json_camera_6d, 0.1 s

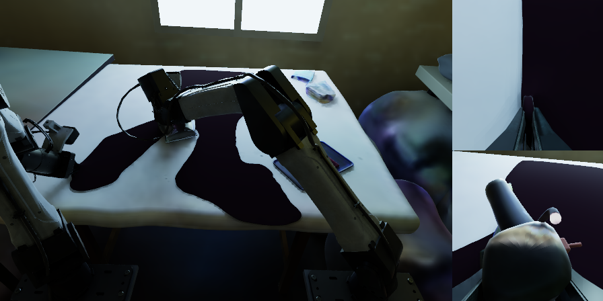R -154 -135 818, -7 -25 96, 100 -8 5, 48. L -422 47 740, 12 20 97, 98 13 -15, 9. Camera 542, 2 -77 -64
{"right": {"position": [-0.154, -0.135, 0.818], "rotation": [-0.067, -0.964, -0.259, 0.996, -0.082, 0.046], "gripper": 0.048}, "left": {"position": [-0.422, 0.047, 0.740], "rotation": [0.154, -0.971, 0.181, 0.981, 0.128, -0.148], "gripper": 0.009}}

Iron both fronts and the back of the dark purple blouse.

{"right": {"position": [-0.098, -0.129, 0.838], "rotation": [-0.072, -0.964, -0.258, 0.996, -0.057, -0.066], "gripper": 0.008}, "left": {"position": [-0.425, 0.046, 0.740], "rotation": [0.155, -0.972, 0.179, 0.981, 0.131, -0.141], "gripper": 0.000}}
